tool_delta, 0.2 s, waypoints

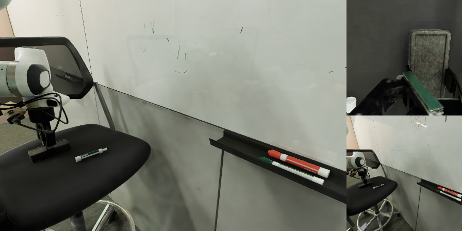R -454 384 632, -6 100 -2, -71 -3 70, 47. Camera 301, 0 37 93, 100 0 0

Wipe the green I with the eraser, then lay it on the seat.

R506491504503501501460
